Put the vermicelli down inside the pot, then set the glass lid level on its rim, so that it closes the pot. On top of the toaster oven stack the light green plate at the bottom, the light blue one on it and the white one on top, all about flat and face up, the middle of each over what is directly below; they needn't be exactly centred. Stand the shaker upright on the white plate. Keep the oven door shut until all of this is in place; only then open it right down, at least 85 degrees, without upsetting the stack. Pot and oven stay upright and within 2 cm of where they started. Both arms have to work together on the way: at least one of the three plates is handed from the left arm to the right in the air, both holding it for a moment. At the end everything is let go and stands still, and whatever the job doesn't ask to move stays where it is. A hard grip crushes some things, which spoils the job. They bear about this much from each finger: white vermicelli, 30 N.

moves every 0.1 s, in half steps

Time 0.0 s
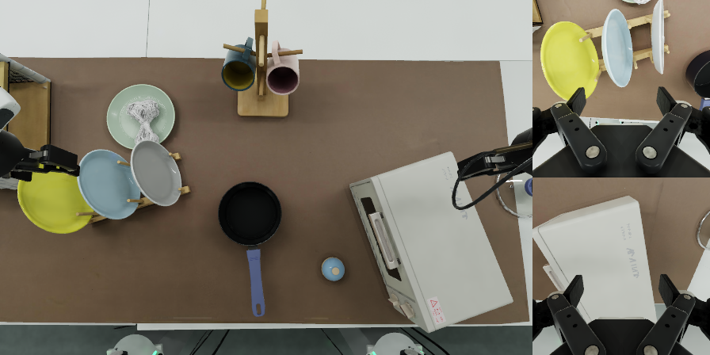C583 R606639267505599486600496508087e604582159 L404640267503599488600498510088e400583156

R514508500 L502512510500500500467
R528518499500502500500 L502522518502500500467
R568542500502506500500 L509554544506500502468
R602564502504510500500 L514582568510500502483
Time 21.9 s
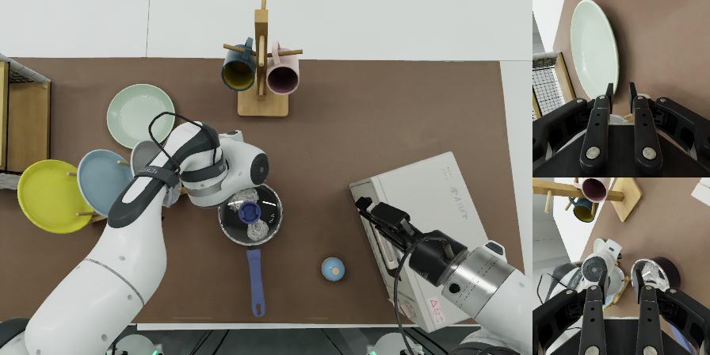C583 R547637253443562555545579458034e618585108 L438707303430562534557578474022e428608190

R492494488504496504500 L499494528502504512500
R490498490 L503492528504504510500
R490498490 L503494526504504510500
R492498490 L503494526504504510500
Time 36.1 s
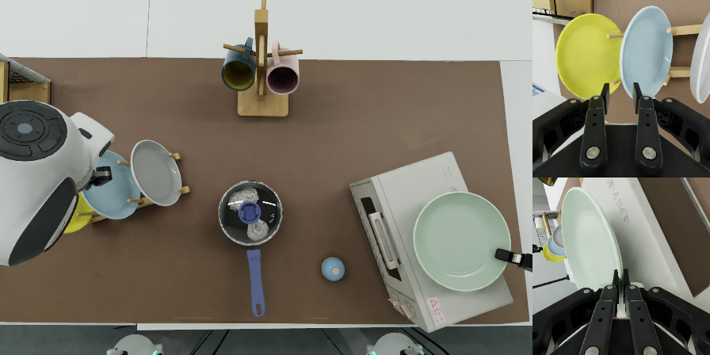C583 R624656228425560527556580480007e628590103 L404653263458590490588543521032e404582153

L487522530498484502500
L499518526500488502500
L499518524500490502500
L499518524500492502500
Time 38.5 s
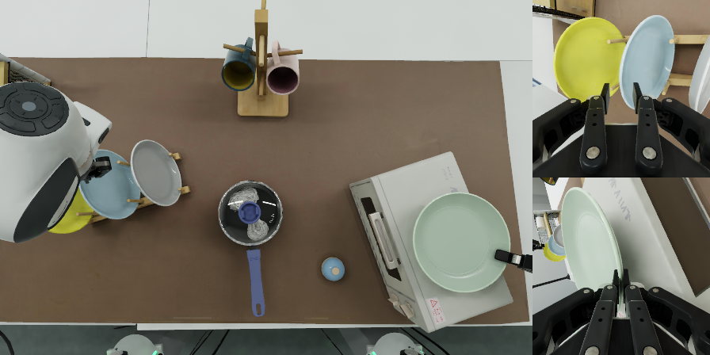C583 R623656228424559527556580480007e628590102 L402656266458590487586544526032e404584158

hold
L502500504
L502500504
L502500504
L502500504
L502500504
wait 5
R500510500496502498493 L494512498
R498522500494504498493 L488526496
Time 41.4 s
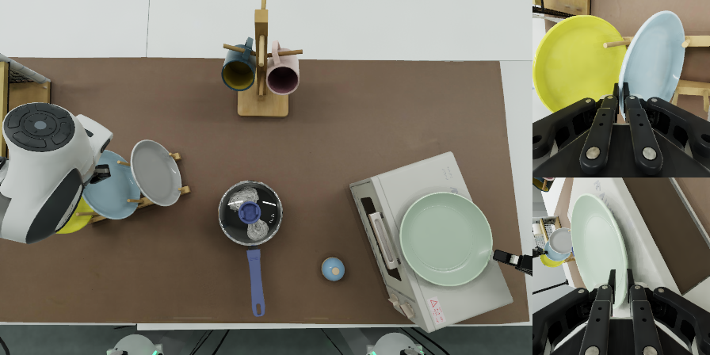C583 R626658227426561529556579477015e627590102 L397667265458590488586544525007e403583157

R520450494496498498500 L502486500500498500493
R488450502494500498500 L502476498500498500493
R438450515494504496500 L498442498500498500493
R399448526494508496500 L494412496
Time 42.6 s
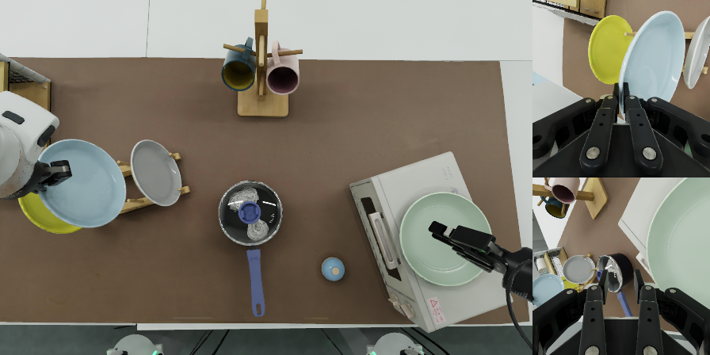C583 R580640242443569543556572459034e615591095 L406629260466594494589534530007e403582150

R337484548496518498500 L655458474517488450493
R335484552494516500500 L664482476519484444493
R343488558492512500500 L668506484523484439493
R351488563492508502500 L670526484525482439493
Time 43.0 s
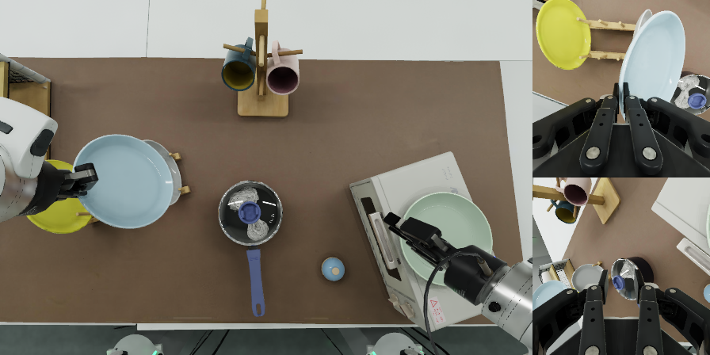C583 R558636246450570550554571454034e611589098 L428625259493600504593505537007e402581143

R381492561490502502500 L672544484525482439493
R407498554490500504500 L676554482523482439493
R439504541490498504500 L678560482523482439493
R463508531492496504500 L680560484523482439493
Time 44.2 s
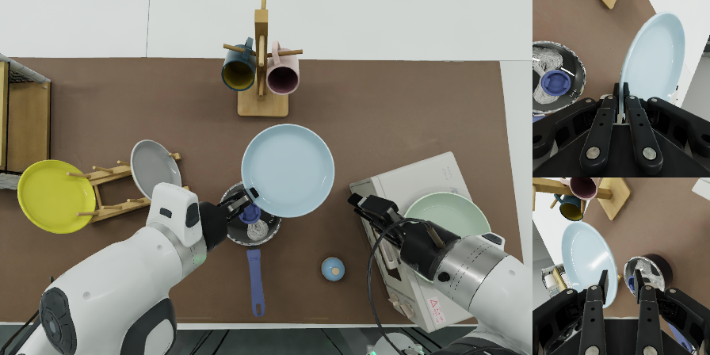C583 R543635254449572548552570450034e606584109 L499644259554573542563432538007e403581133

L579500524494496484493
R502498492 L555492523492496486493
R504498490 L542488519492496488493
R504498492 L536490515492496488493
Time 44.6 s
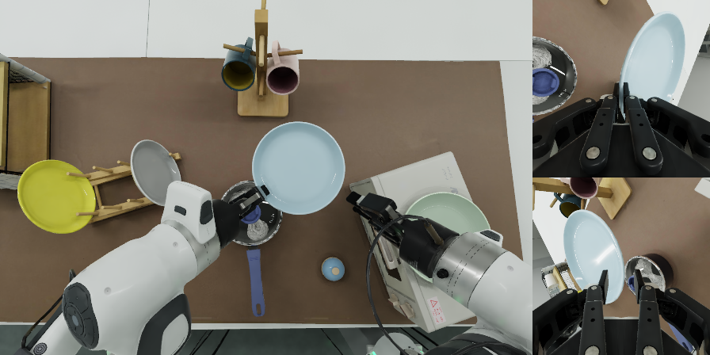C583 R543636255449572547552570451034e607583110 L503645260555572542562431538007e405581137

R504498492 L534492513492496490493
R504496492 L534494513492496490493
R504496492 L532494513494498492493
R504496492 L526498509496500494493
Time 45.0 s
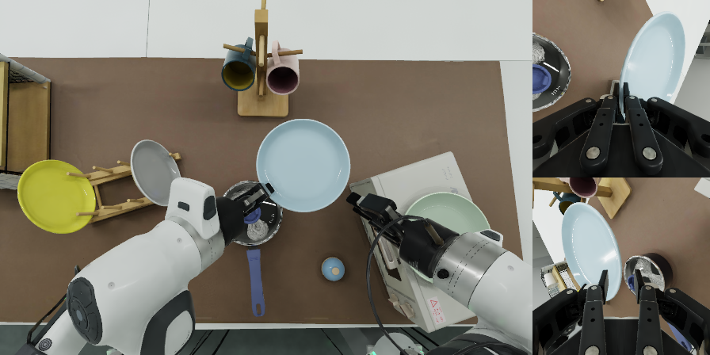C583 R543635254449572547552569451034e607583110 L506644261556571541559430541007e406581138

R504498494 L516500508
R504498494 L506500502
R504502496
R504504498 L496496496
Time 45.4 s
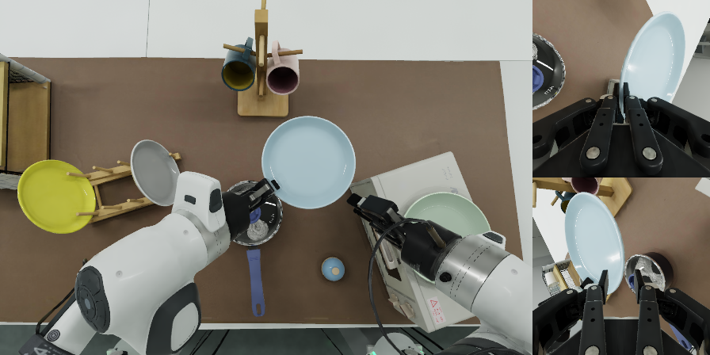C583 R543634254449572547552570451034e607584110 L508644263557571541558430542007e407581141

R504506498 L494496494
R504506500 L494498494
R504504500 L494498494
L494498494
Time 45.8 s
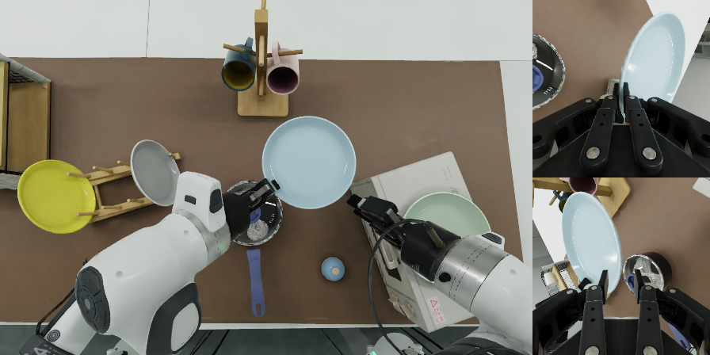C583 R543635253449572547553569451034e607584109 L508644263558571541558430542007e407581141

L494498494
L494498494
L494498494
R496508512 L494498494
R490518522502500498500 L494498494
R483532534 L494500496
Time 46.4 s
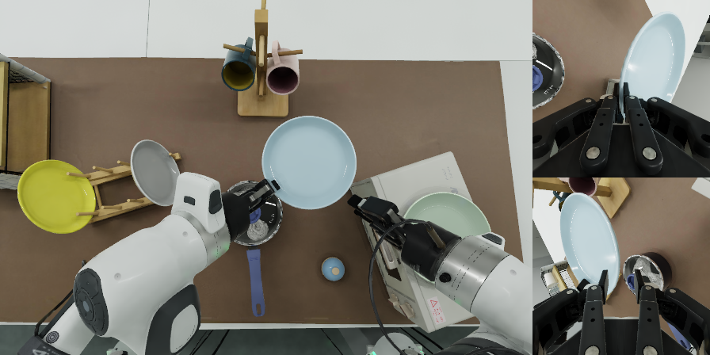C583 R544636253449572547552570451034e607584110 L508643262558571541558429541007e407581140

R473544545504500496500 L494504496
R465548549 L496504498
R461548549 L496504498
R465538543
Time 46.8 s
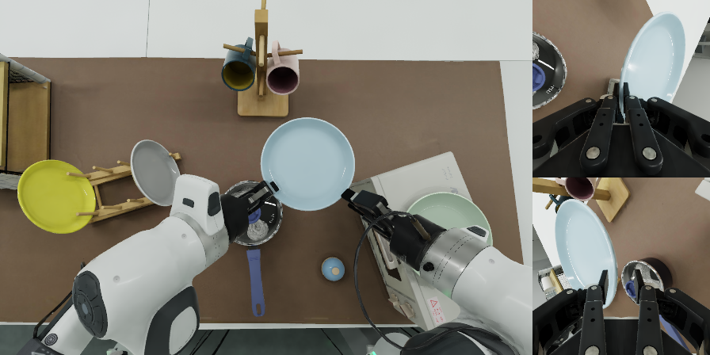C583 R542641257450572549553569451034e605582113 L507644262557571541558430541007e407581140

R467528537
R471514529
R473506525
R475502523
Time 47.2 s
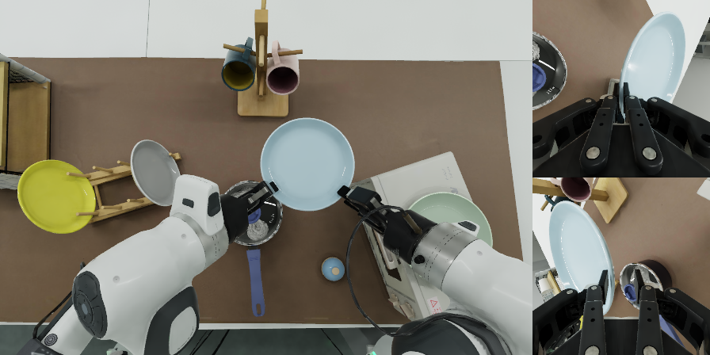C583 R541644258451572548553569451034e605582116 L507644262557571541558430541007e407581140

R475500523
R477502523
R478504520
R486504516500498502466
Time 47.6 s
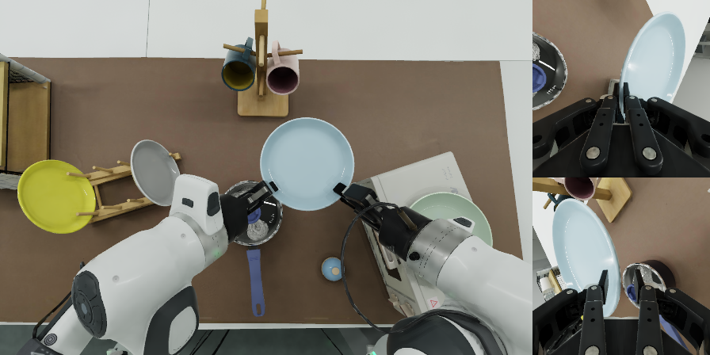C583 R539643260450572548553570452033e605581118 L507644262557571541558430541007e406581140

R494502510500500500466
R500500504500500500467
R504496498500500500482
R504496494500500500492
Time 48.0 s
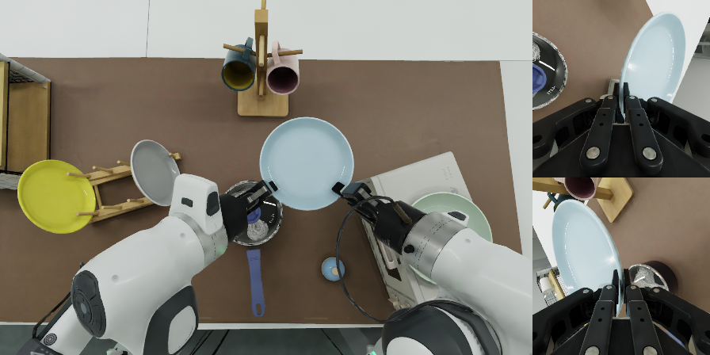C583 R538644262450572548553570452008e604581121 L507644262557571541558430541007e406581140

R506496492500500500492
R506496492500500500492 L504498500498500500525
R506496492 L504498500498500500525
R506496492 L496488494498500500525
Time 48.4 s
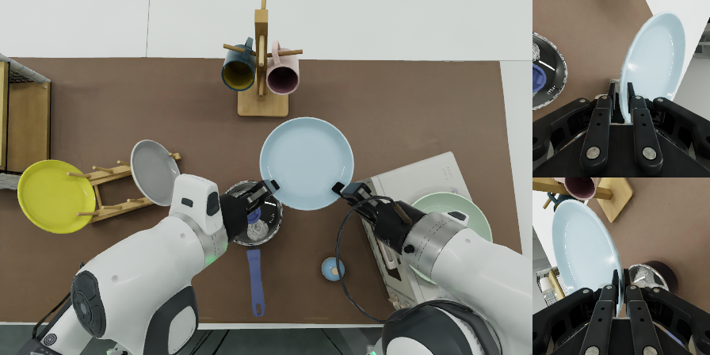C583 R538644262450572548553570452008e604581121 L507644262557571541558430541024e406581139

R506496492 L488480488498500500514
R518496488 L464468481
R532498481 L439458475496500504500
R567502462500494500492 L406476484490504514500
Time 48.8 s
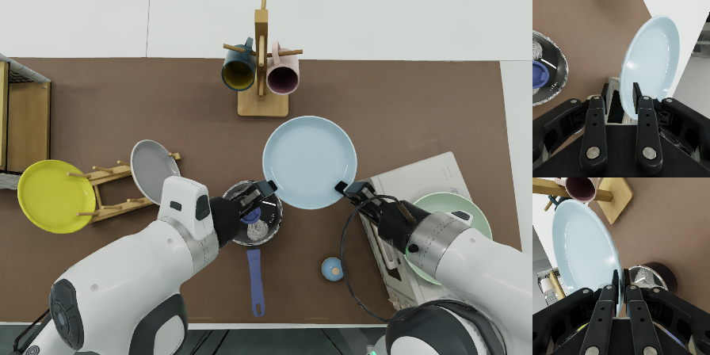C583 R540644262450572548553570452008e605581119 L504639260558571540558430541032e404581136

R599508446500490500492 L378498493487506526500
R628512431498484500492 L356530511481508544500
R642510421498482500492 L347552529475510559500
R646510417498478500492 L357558539471512565500
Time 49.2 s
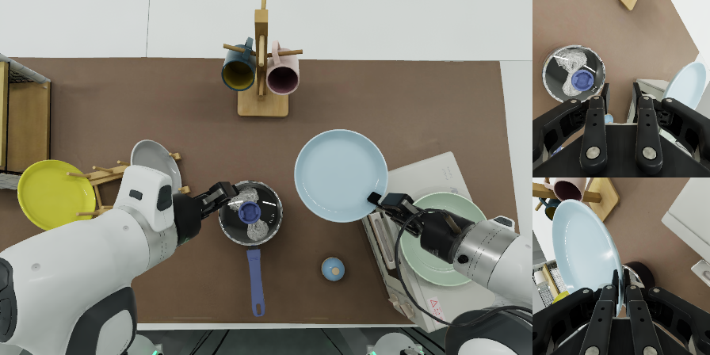C583 R558645256446572544557569455008e610583112 L483641258544585529573447543032e402581132

R648512419500476498492 L369556549469512567500
R652514423500474496492 L383556559470512569500
R652516427498474494492 L391558566468512569500
R652518429498474494492 L392560570466512569500
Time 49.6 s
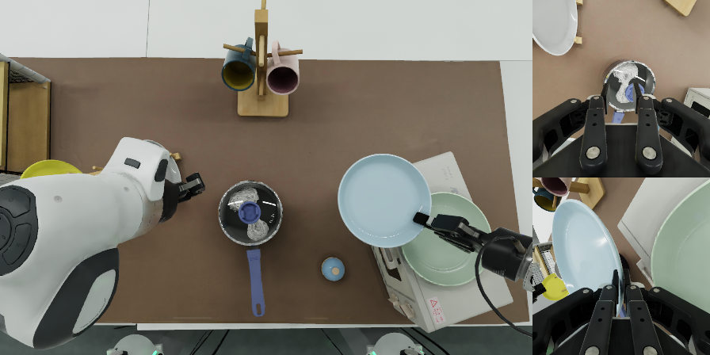C583 R581647246440572536562570463008e615586104 L464647260515598513589481541032e405581142

R651516433498474494492 L392560572466512569500
R651514435498476494492 L384560575468512569500
R651510437498478494492 L378560575468512569500
R641508441498482494492 L370560575471512565500
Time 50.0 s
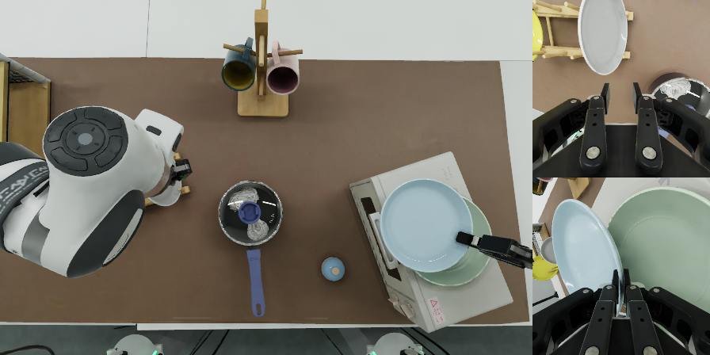C583 R603650236436572528566570472008e617588102 L447655265482598496592518534032e409584158

R631508447496484494492 L364558573473510559500
R601510460496490494492 L387548565481508544500
R575510472494492492492 L409538554487504532500
R548512487494496492492 L439522543494502520500
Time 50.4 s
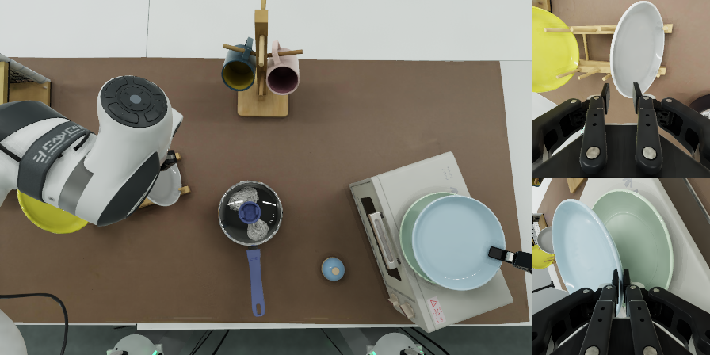C583 R616650230434571526567571476008e618588101 L433662270463592488588539527032e411588170

R530512495492498492492 L459510533498500514500
R522512498492498492492 L473502527500498510500
R520510498492498492492 L477500525500498510500
R520510498492498492492 L477502525500498510500
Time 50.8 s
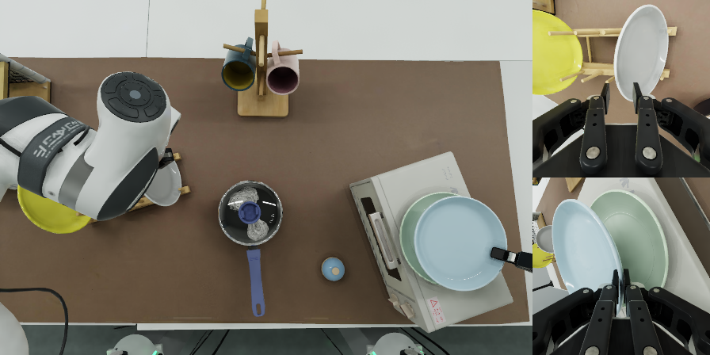C583 R617650229435571525567570476008e618588102 L431662271462592487588540526032e411589171

R520508498494498492492 L477506525500500510500
R516506498494500494492 L483508522500498508500
R510504500496500496492 L490510518
R504504500 L496508510
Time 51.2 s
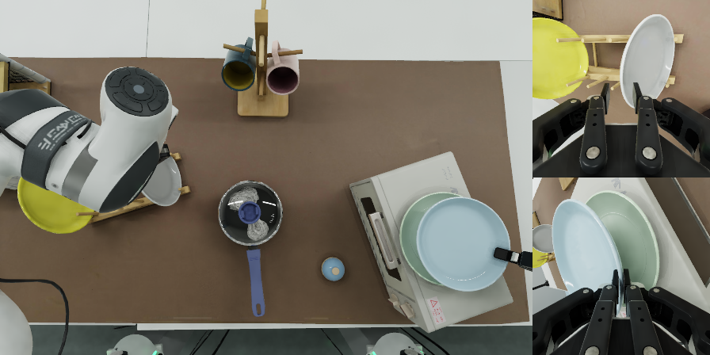C583 R620651229436573523569568475008e618587104 L428663274459590487586543526032e411590173

L500502504
L502498500
L502494496
L502496496
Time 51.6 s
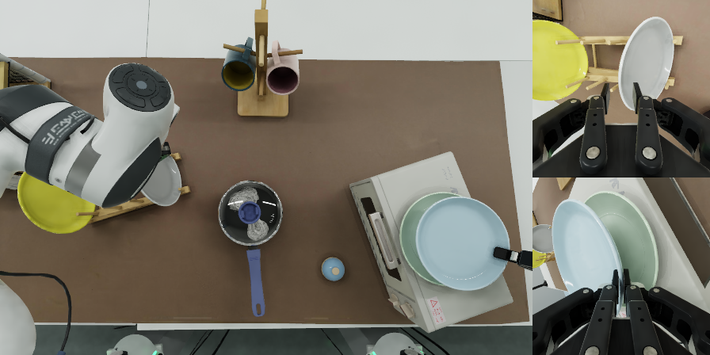C583 R620651229437574523570567475008e617587105 L429663275458590487586544526032e411591174

L500498496
L500500494
L498500494
L498500494
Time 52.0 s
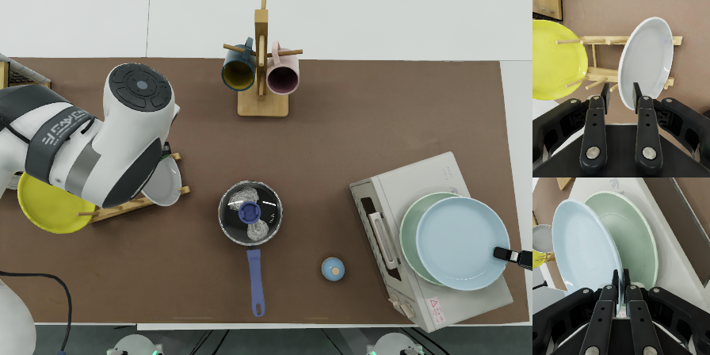C583 R620651229437574523570567475008e617587105 L429663275458590487586544527032e411591174

L498500494
L498500494
R498508500 L492512492
R498518504 L486526490
R498534508 L478542488
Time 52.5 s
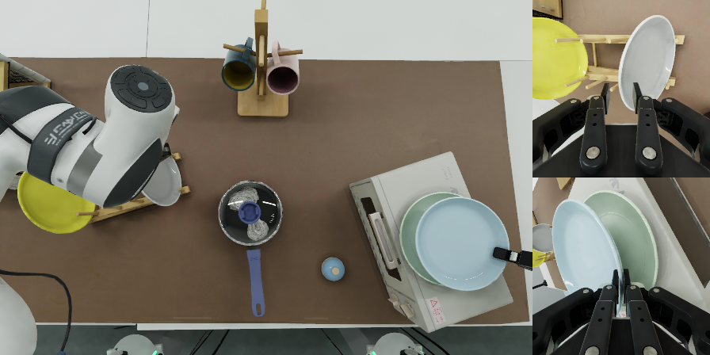C583 R619652229437574522570567475008e617587105 L428665274458590486585544527032e411591174

R498548512 L474554491
R500554514 L472554491
R502552514 L474546491
R502540514 L480532492
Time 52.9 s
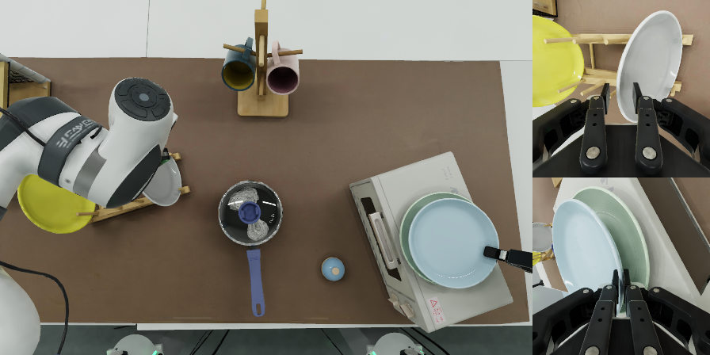C583 R619658229437574521570567475008e617586106 L425673273458589485585545527032e410590174

R502528512 L486520494
R500518514 L490508496
R500512514 L494502498
R500508514 L494498500
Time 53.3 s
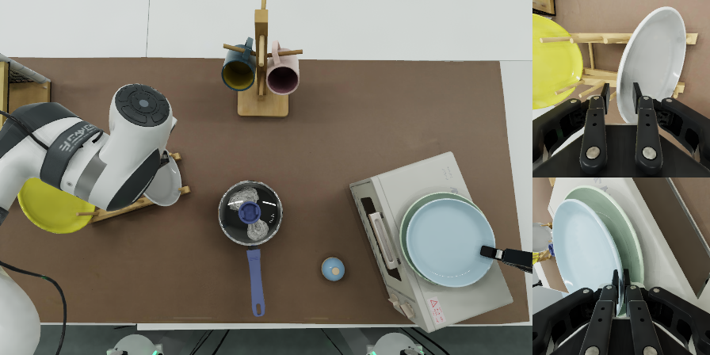C583 R619660229437575521570567475008e617586107 L424675272458589485585545527032e410590173

R500508514 L496498502
R500508514 L496498502
R498506512 L496500502
R492502510502502502514 L496498500502502500468
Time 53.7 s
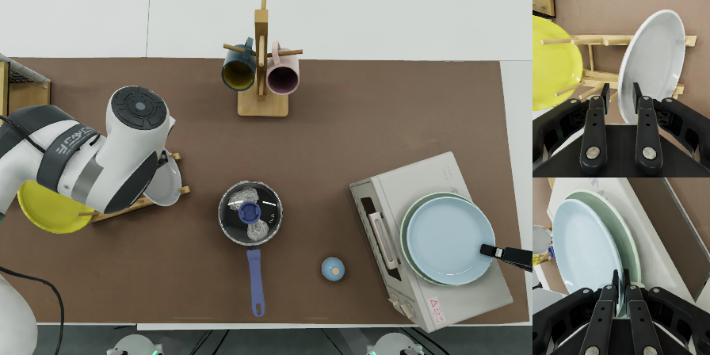C583 R620661230437574523570567475008e617586107 L423675272458590487586544527032e409589172

R490496508502500502508 L500496500500502500468
R496490504502500502508 L502498500500502500469
R506484500 L504498502498502500484
R522468494 L502488500498502500493
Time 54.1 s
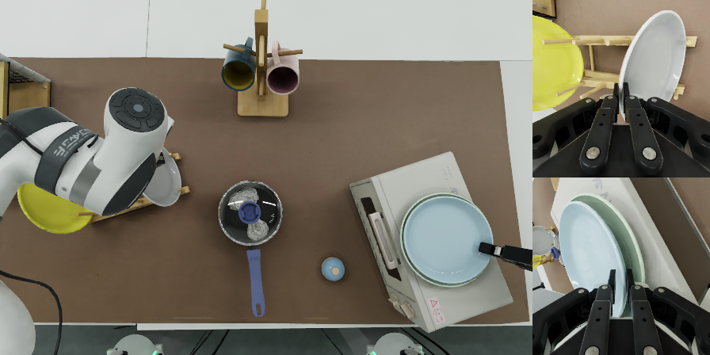C583 R619660231437574524569568475016e618586107 L423675272458590487586543528007e409589171

R538452487 L500476500498502500493
R536438483 L496444498498502500493
R530432479 L494412498
R496436488496500498500 L498388496
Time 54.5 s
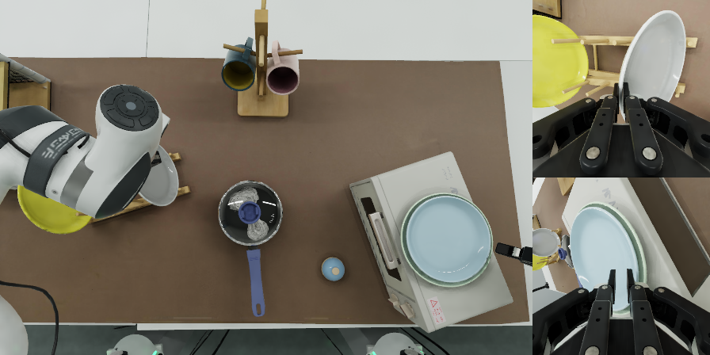C583 R623653231436572525568569476016e618586107 L422668272458590488585543529007e409588170

R464444495496504496500 L504378496498502498493
R414450508494510498500 L530388495500502492493
R372452517496516498500 L556404493500502486493
R347456527498524500518 L592428486503498472493
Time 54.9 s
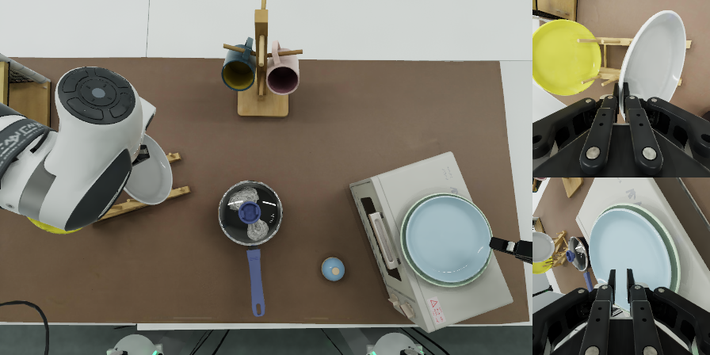C583 R612647236437573526568568472016e616586106 L425652272460591492586540531007e409587166

R335464528500528500518 L622448479507496460493
R330468524502530502517 L637464475515492448493
R332468524502532502505 L643474475521488442493
R334468524502532504500 L641484471525484437493
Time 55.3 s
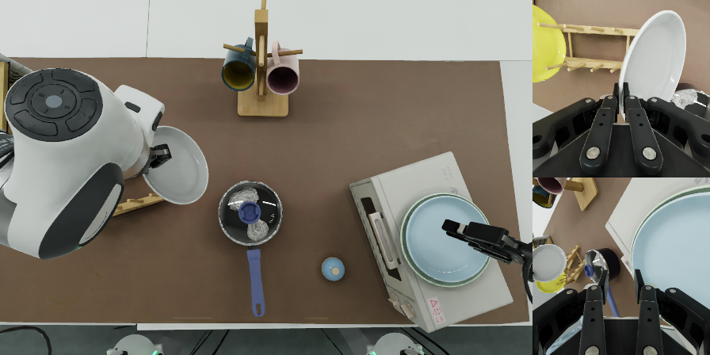C583 R587643243441573535563568463034e611587102 L444646270484599500592515536007e408585160

R335466526502532504500 L635492463527484435493
R337468528502530504500 L631498459529482433493
R337468530500528502500 L629502459529482433493
R347472529500524502500 L633504459529482433493
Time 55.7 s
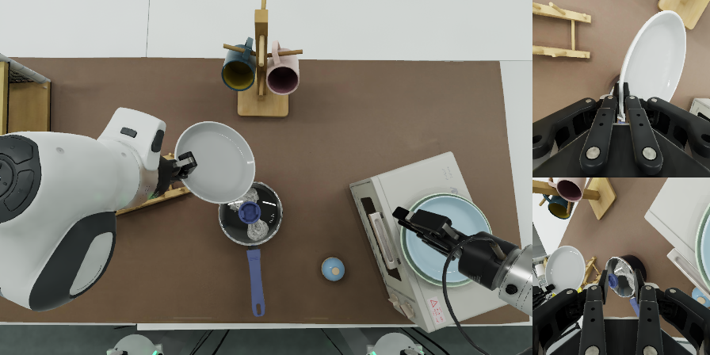C583 R562638248446572544557569456034e608587102 L464646268517597516588478542007e406581147

R355474535498520502500 L639504459527482435493
R387480535498512502500 L653500463527482435493
R413484534496508504500 L663496466527482437493
R449488527496504504500 L663490474523486445493
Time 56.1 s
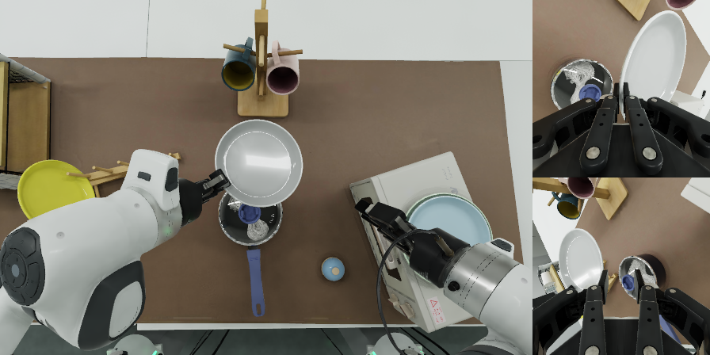C583 R546636252449572548554570453034e604585105 L486646264545583533572445543007e404581137

R470490519 L660484478517488454493
R482492510 L626480487509492468493
R486490504 L598480498505494476493
R488490502 L566484509500496484493
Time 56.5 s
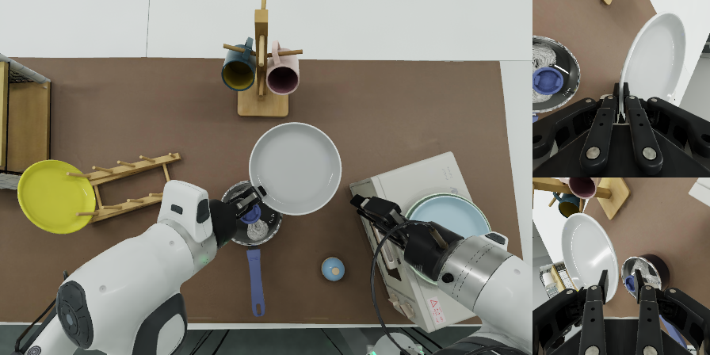C583 R545636253449572548553570452034e604584108 L502645260554573541562432539007e405581135

R488492502 L544492515498498488493
R490496500 L534496515494498490493
R492500500 L532496515494500490493
R496502500 L532494513494500490493
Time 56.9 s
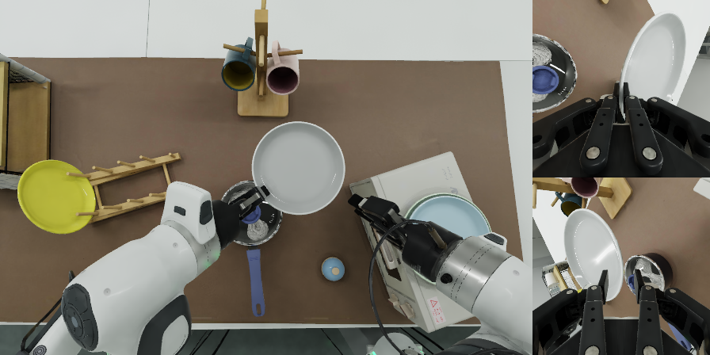C583 R543635254449572548552570451034e603584108 L503645260555572542560431540007e406581136

L532494513496500492493
L530494513496500494493
L526494511
L518496510
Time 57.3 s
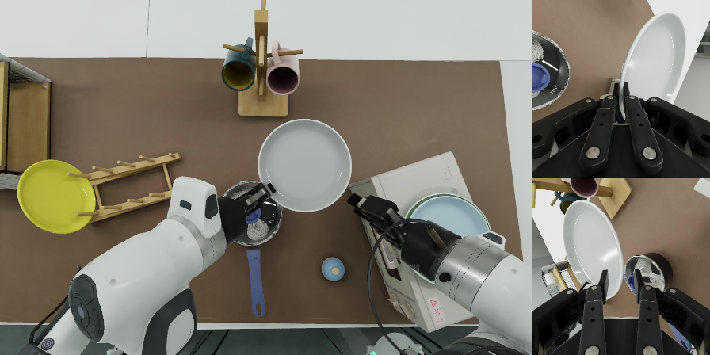C583 R543635254449572547552570451034e603584108 L507644261557572541559430541007e407581138

L508498506
hold
L496498496
L494498494
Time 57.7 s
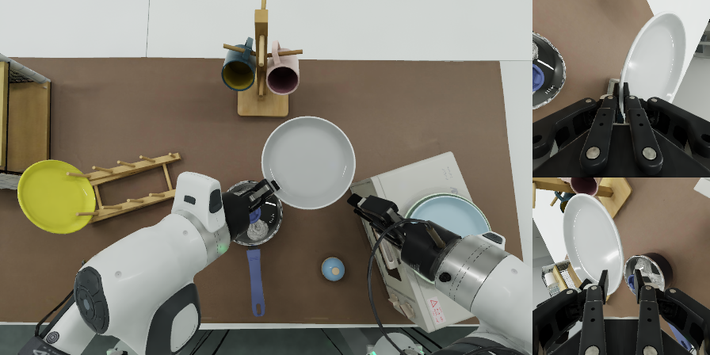C583 R543635254449572547552570451034e603584109 L508644262557571540558430542007e407581140

L494498494
L494498494
L494498494
L494498494
L492498494
L492498496
R496510508502500500500 L492498496
R492522516504500498500 L492498496
R483536526 L492500496
R475550535 L492502496
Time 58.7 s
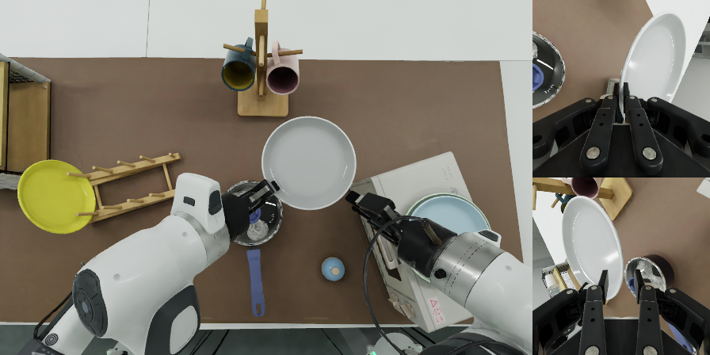C583 R542636256449571548552570451034e603583110 L508643262557571541558430542007e407581140

R473552533 L494504496
R475548531 L496504498
R481534524 L498502498
R484520518
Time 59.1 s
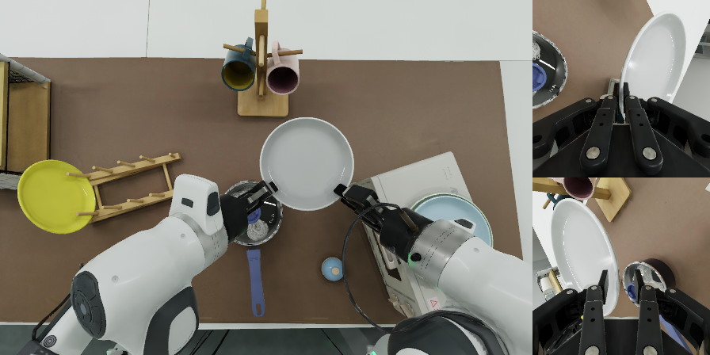C583 R539643259450572548553569451034e603582116 L507644262557571541558430542007e407581139

R488508512
R492502508
R494500506
R496500504
R496500504
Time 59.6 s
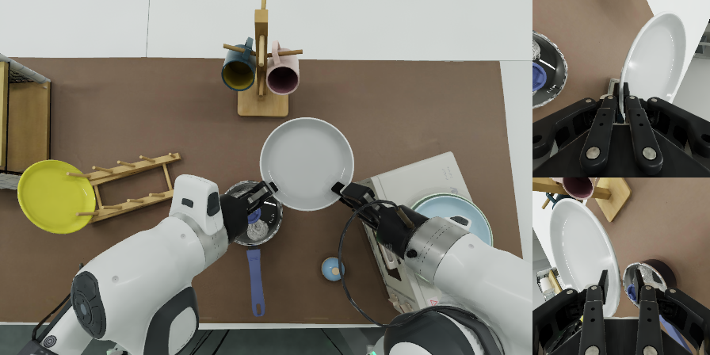C583 R538644260450572548553569451034e602581118 L507644262557571541558430542007e407581139

R496500504
R498500504504498500466
R500500502502500500466
R502500500502500500467
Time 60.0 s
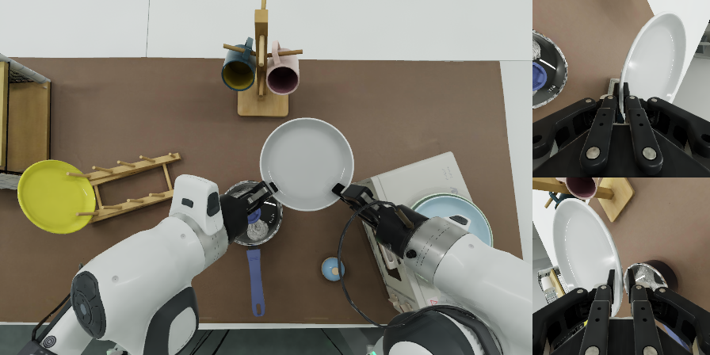C583 R538644260449571549553570452012e602581118 L507644261557571540558430542007e407581139

R502500500500500500482
R502500500500500500492
R502500498500500500492
R502500498500500500492 L500500502502500500525
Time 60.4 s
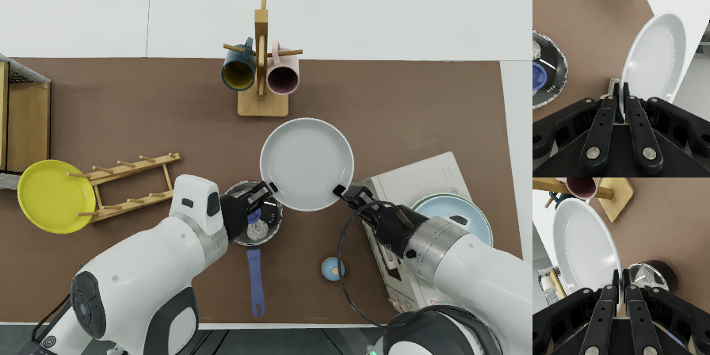C583 R538644260449571549553570453007e602581118 L507644261557572540558430542007e407581139

L500500502502500500525
L494492496502500500525
L488484492500500500514
R516502494 L466468481
